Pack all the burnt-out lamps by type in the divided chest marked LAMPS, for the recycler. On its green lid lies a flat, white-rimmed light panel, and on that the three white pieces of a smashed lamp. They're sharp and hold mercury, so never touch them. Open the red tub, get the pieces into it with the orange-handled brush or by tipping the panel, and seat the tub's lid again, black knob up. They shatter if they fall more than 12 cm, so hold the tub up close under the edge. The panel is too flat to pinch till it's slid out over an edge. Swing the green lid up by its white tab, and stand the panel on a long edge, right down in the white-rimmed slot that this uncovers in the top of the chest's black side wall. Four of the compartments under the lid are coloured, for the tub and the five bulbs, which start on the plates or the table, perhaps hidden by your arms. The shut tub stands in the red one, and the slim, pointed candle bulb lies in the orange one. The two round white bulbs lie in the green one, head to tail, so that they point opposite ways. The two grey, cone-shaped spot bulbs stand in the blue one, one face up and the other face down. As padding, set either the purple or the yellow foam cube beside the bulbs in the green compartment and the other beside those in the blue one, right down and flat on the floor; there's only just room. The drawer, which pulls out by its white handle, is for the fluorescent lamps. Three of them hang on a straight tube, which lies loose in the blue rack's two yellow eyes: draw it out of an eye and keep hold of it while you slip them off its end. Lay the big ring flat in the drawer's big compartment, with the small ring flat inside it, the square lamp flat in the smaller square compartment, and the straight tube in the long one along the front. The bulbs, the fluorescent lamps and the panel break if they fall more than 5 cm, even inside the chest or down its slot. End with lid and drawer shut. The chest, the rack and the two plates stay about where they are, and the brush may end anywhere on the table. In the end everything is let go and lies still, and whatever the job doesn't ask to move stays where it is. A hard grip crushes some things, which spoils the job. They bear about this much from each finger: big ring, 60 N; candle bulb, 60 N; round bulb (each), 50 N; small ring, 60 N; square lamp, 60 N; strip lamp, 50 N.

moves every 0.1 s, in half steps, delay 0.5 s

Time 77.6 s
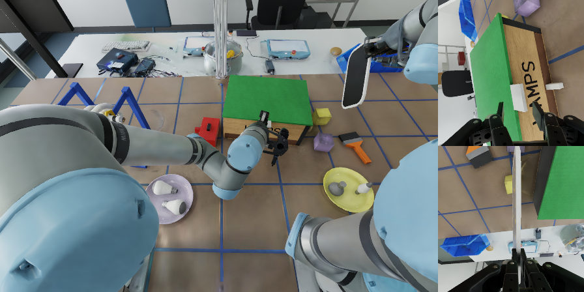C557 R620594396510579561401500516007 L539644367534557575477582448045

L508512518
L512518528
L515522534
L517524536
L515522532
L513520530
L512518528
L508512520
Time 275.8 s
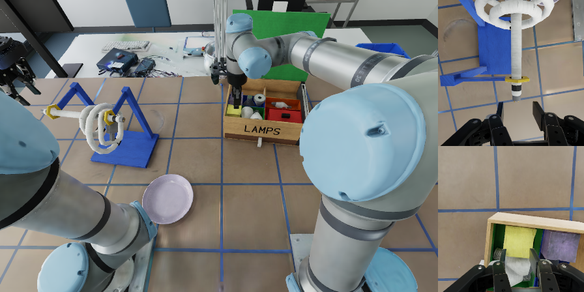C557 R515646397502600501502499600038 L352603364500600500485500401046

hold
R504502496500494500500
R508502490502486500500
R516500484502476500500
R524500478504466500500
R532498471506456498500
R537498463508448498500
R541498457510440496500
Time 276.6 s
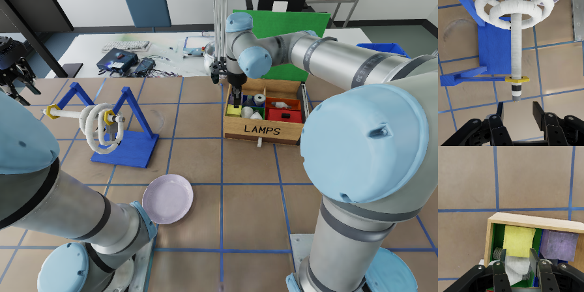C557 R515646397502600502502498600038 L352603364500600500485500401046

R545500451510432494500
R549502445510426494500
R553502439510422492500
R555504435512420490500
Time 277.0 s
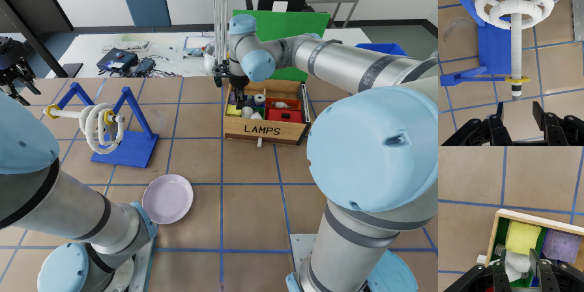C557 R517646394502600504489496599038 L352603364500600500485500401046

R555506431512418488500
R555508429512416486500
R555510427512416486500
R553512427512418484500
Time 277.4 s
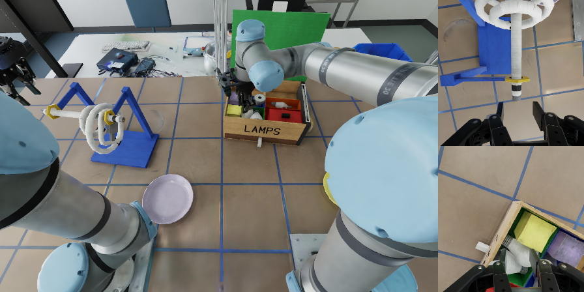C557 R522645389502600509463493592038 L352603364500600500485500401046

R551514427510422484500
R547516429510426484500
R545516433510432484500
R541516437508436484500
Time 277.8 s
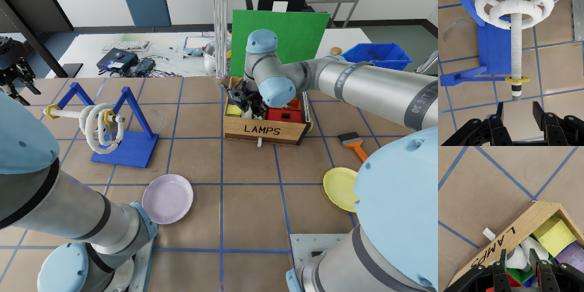C557 R528646382502599514437491577038 L352603364500600500485500401046

R535514443508444486500
R529512451506452486500
R523512460504462490500
R517508470504472492500
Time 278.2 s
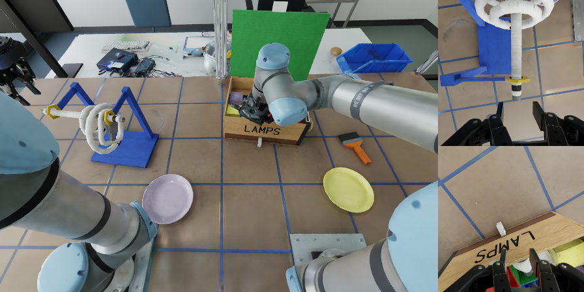C557 R535647372503598520413493548038 L352603364500600500485500401046

R512506480502482494500
R508504488500490496500
R506504494
R504502498
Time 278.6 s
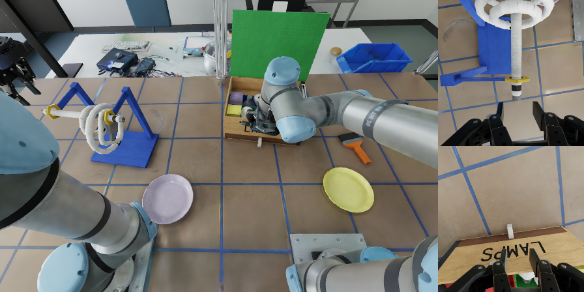C557 R539649365504597524403497525038 L352603364500600500485500401046

hold
hold
hold
hold
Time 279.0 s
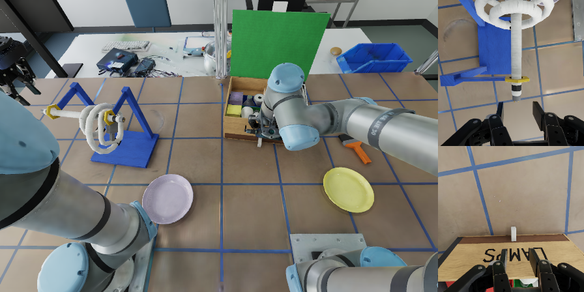C557 R540649363504597525401500517038 L352603364500600500485500401046

hold
hold
R500512504
R500524508
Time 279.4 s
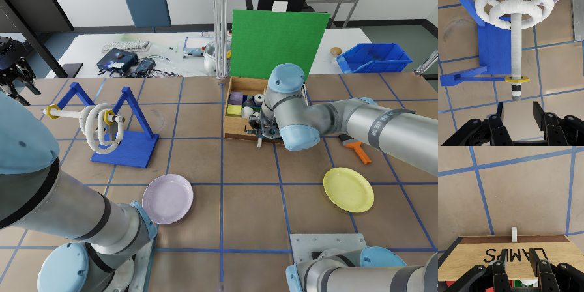C557 R541650362504597525401500516038 L352603364500600500485500401046

R500534510
R500542512
R500546512
R500542512
R502544512
R502544512
R502546512
R502548512
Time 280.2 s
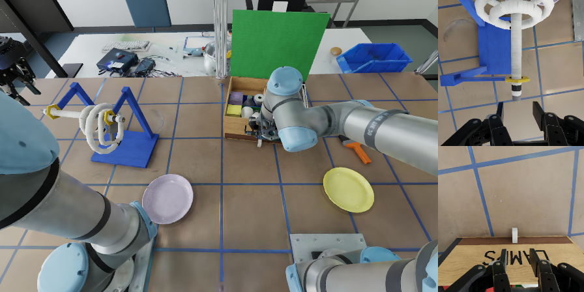C557 R541653364504597525401500516038 L352603364500600500485500401046

R500550512
R500544510
R500544510
R500544512
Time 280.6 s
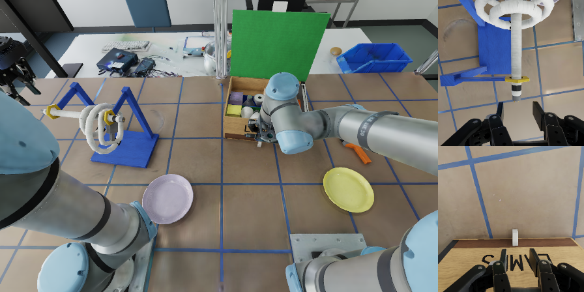C557 R541658365504597525401500516038 L352603364500600500485500401046

R500546512
R502548512
R502550512
R502544512
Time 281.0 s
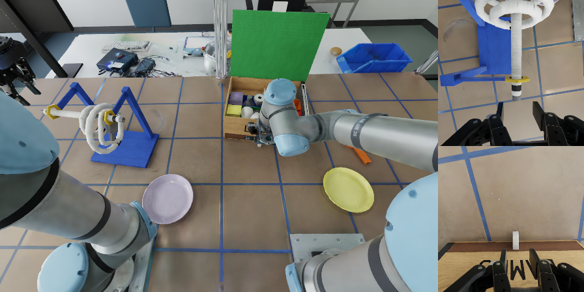C557 R541663366504597525401500516038 L352603364500600500485500401046

R500544512
R500544512
R500546512
R500548512
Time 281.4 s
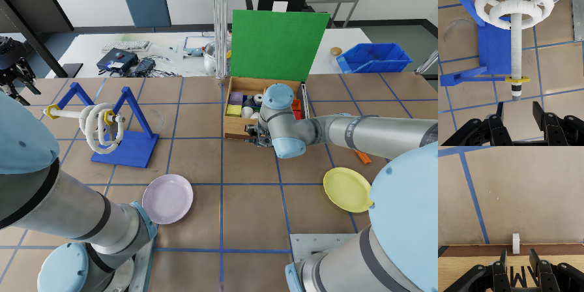C557 R542669368504597525401500516038 L352603364500600500485500401046

R502550512
R502544510
R500538508
R500534508
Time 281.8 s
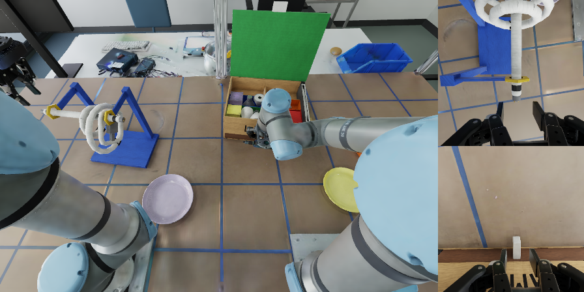C557 R542674370504597525401500516038 L352603364500600500485500401046

R500526506
R500522504
R500514502
R500510502
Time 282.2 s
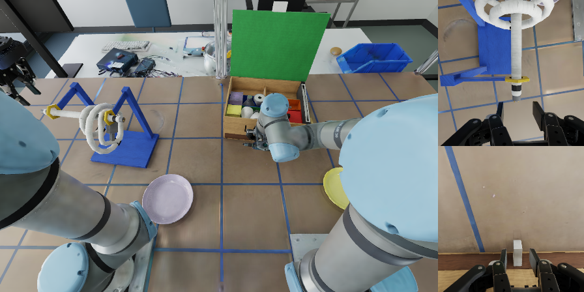C557 R542680371504597525401500516038 L352603364500600500485500401046

R500506500500500500462
R498504500500500500462
R498502500500500502462
hold
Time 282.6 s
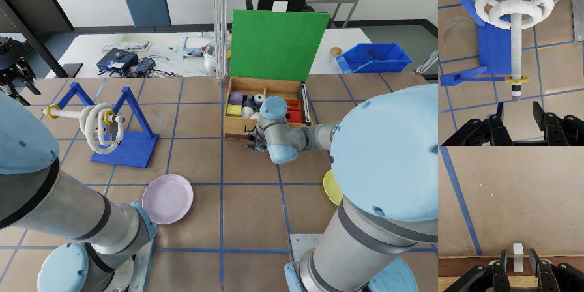C557 R542683372504597525401500516038 L352603364500600500485500401046

R498502500502500502475
R500502500500500500485
R500502500500500500485
R500502498500500500485
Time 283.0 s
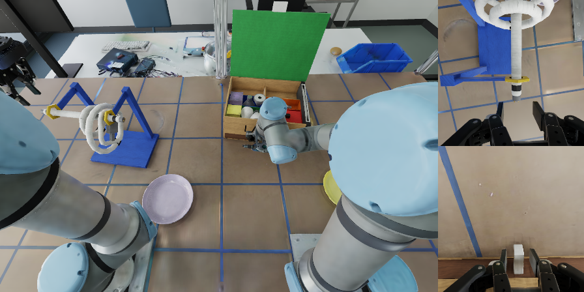C557 R542684372505597525401500516032 L352603364500600500485500401046

R500502498
R500502498
R500500498
R500500498
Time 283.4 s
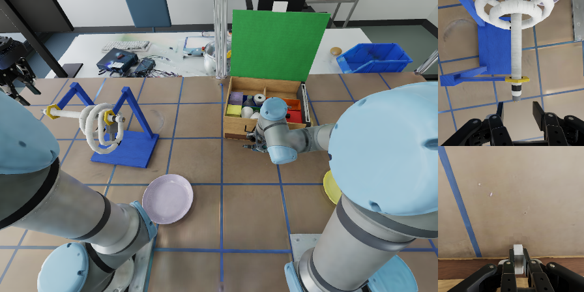C557 R542684372504597525401500516015 L352603364500600500485500401046

R498502486
R496502474498500500490
R493502464496500500490
R493502454
R491502450494500500490
R491502448494500500490
R491502446492500500490
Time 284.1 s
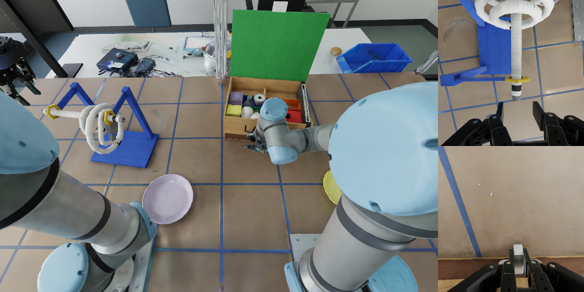C557 R542684372504597526401500516015 L352603364500600500485500401046

R491502448494500500490
R491502448494500502490
R491502448494500502490
R491502448494500502490
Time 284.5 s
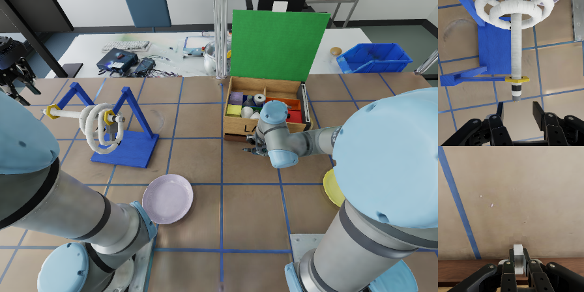C557 R542684368504597525401500516015 L352603364500600500485500401046

R491502446494500500490
R491502446494498500490
R491502446494498500490
R491502446492498500490
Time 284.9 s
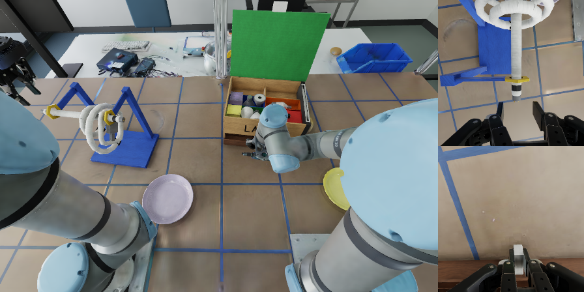C557 R541684362504597522401500516015 L352603364500600500485500401046

R491502448494500500490
R491502448494500500490
R491502448494500500490
R491502446494500502490
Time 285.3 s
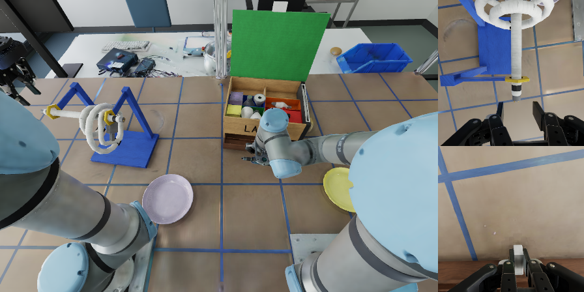C557 R540684356503598521401500516015 L352603364500600500485500401046

R491502446494500502490
R491502446494500502490
R491502446492500500490
R491502446492500500490
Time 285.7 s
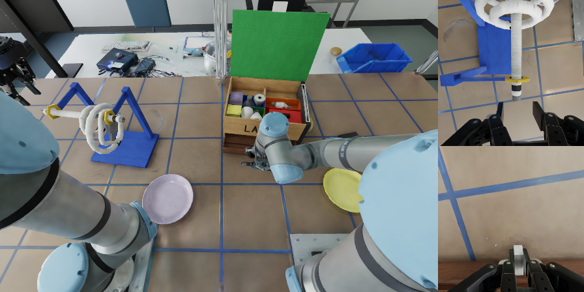C557 R539684350503598518401500516015 L352603364500600500485500401046

R491502448494500500490
R491502448494500500490
R491502448494500500490
R491502446494500502490
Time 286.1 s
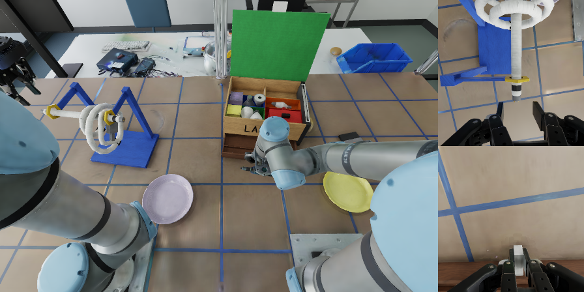C557 R538684345502599517401500516015 L352603364500600500485500401046

R491502446494500502490
R491502444494500502490
R491502444494500500490
R491502444494500500490
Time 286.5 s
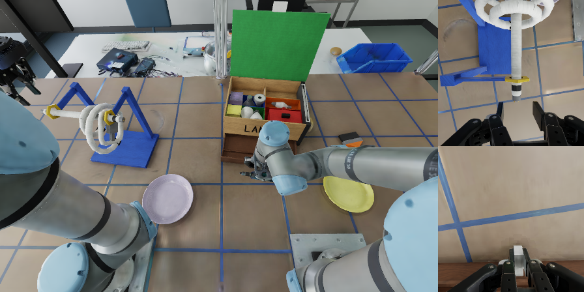C557 R537684339502599514401500516015 L352603364500600500485500401046

R491502448494500500490
R491502448494498500490
R491502448494498500490
R491502446492498502490
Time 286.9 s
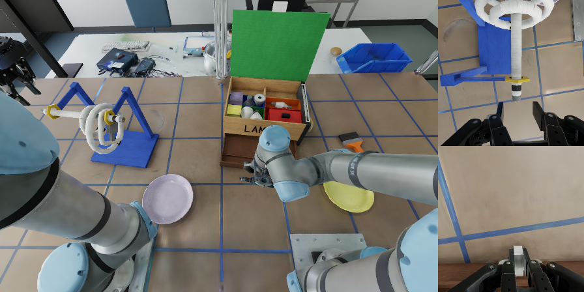C557 R536684333502599512401500516015 L352603364500600500485500401046

R491502446492500502490
R491502446492500502490
R491502446494500502490
R491502444494500500490
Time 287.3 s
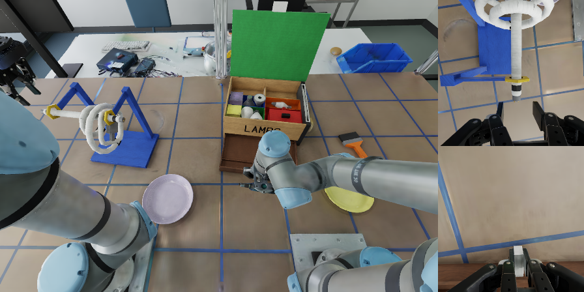C557 R535684327502599510401500516015 L352603364500600500485500401046

R491502448
R491502450
R491502454
R493502462
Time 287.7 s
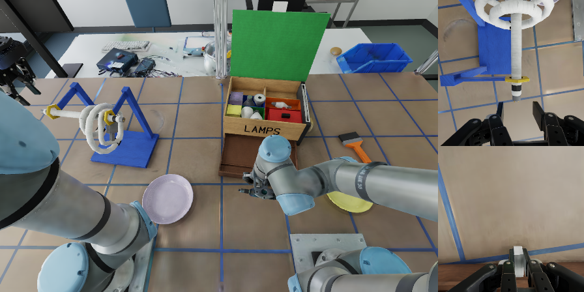C557 R534684321501600508401500516015 L352603364500600500485500401046

R495500470
R496500478
R498500486
R498500490498500500523
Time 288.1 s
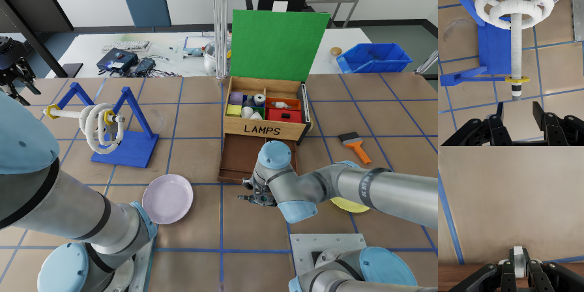C557 R533684315501600506401500516015 L352603364500600500485500401046

R500500494498500500523
R500502496498500500523
R500502496498500500523
R500500500500500500515
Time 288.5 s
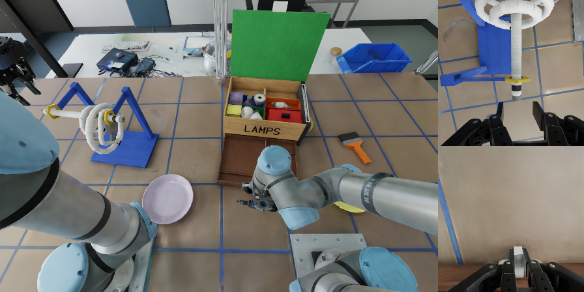C557 R533684312501600506401500516015 L352603364500600500485500401046

hold
hold
hold
hold
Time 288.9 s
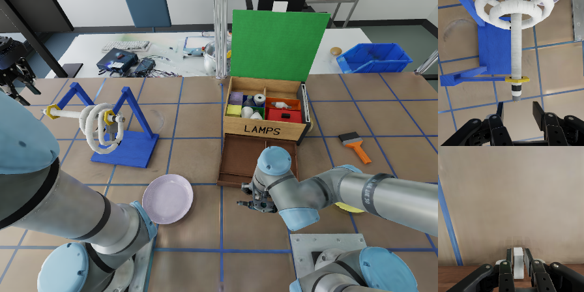C557 R532684311501600505401500516030 L352603364500600500485500401046

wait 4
R498454500
R496410500502498502500
R480378504512490508500
R464362509522482514500
R450362511532474519500
R440368513538470523500
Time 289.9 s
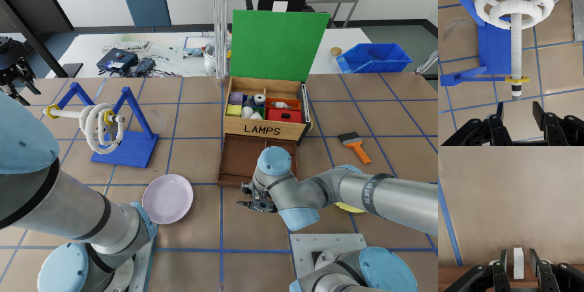C557 R532684311501600505401500516038 L352603364500600500485500401046

R434374515542466527500
R430378515544466527500
R428380515547464529500
R428382513547464529500
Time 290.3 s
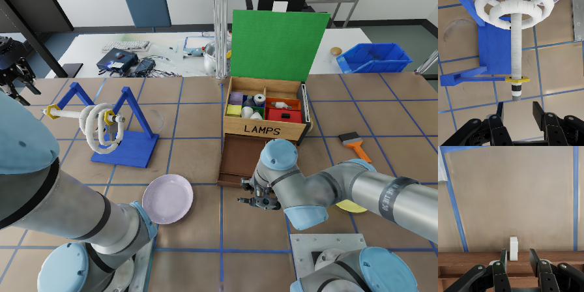C557 R531674311499600508401498514038 L352603364500600500485500401046

R428382513547464529500
R428382513547464529500
R428382513546464527500
R428382513546464527500
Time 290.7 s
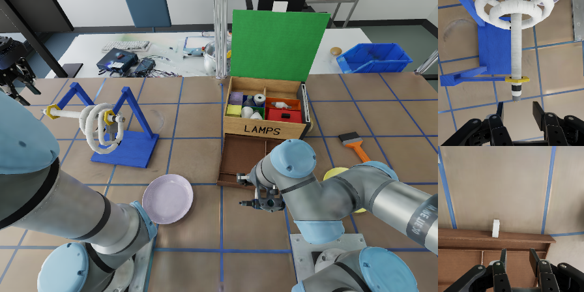C557 R523656314486596525401486498038 L352603364500600500485500401046

R446410511536474521500
R464438507524482514500
R480466502514490508500
R490484500508494504500
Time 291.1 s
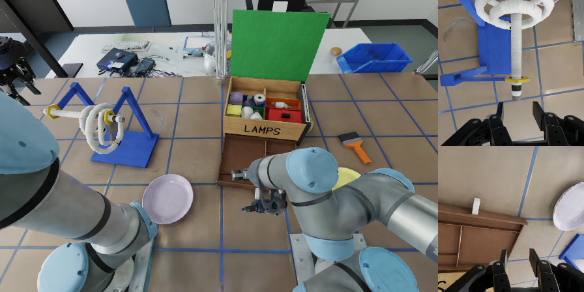C557 R515644315472588538404477482038 L352603364500600500485500401046

R494492500
hold
hold
hold
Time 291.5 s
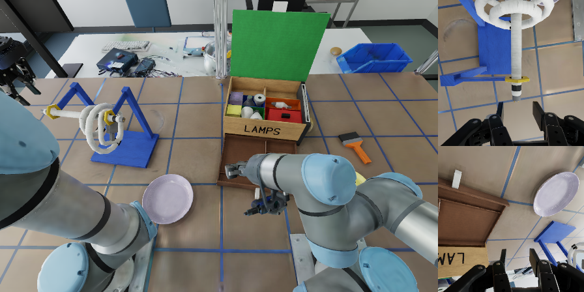C557 R508631317457577548411472466038 L352603364500600500485500401046

hold
hold
L504508496512500504500
L508518494524498508500
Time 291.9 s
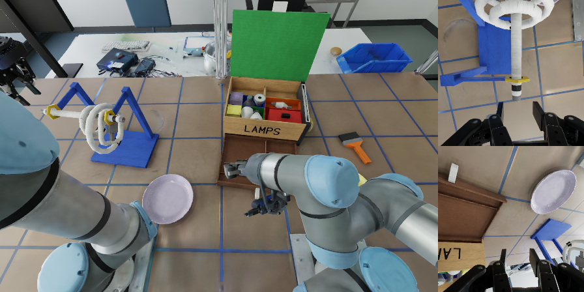C557 R506629317455574549412471462038 L352603364500600500485500401046

L510526490536498511500
L512530488544496513500
L514532486546496515500
L514534486548496515500
L512538492540496513500
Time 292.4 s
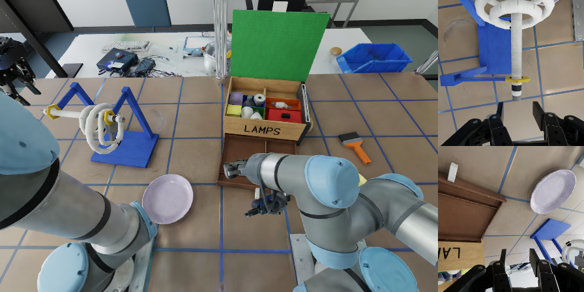C557 R506629317455574549412471462038 L352603364500600500485500401046

L508542498532498509500
L504544504526498508500
L502544506520498506500
L500538508514500504500
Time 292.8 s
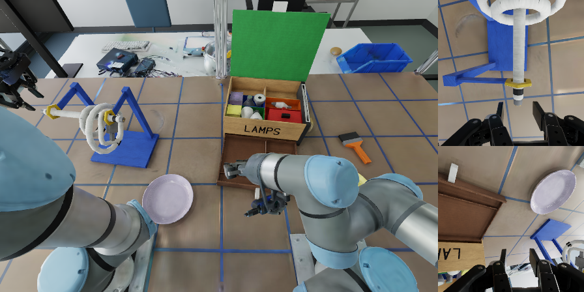C557 R506629317455574549412471462038 L353607362494598517486516402046

L498534508508500504500
L498526506
L498520506
L498514504
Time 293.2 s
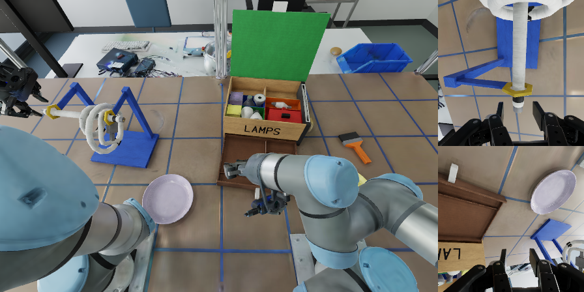C557 R506629317455574549412471462038 L354612362490594532486530406046

L500510504
L500506502500500500460
L500504500500500500460
L500504500500500498460
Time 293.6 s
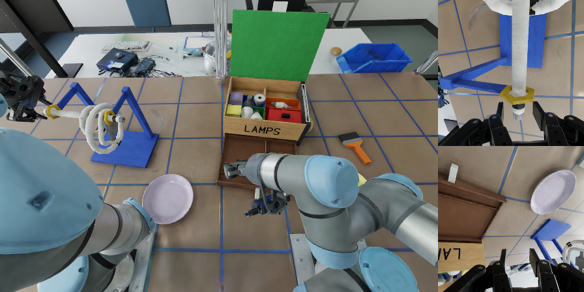C557 R506629317455574549412471462038 L354616363488593536486534407046

hold
L500502500500500500463
L500502500500500500478
L500500500500500500481
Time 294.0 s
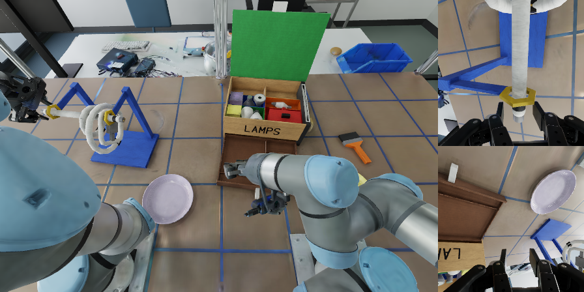C557 R506629317455574549412471462038 L354617363488592536485534407046

L500500500500500500481
L500500500500500500481
hold
hold
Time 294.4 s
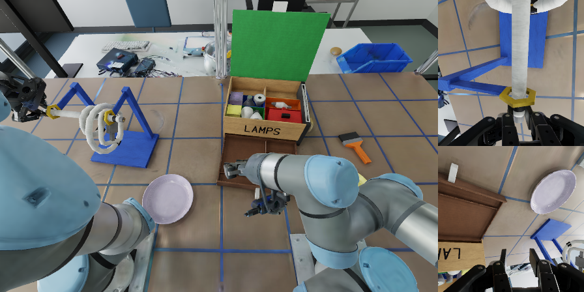C557 R506629317455574549412471462038 L354617363488592536485534407019

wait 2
L492500500
L484498502
L474498504
L464496505
L456496507
L452496507
L450496507
L458496507
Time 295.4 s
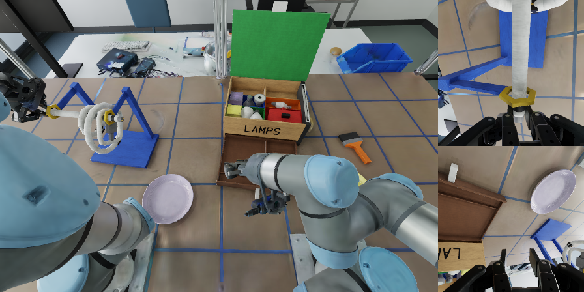C557 R506629317455574549412471462038 L353617363488592536485534407019

L458498507
L458498507
L458498507
L456496507
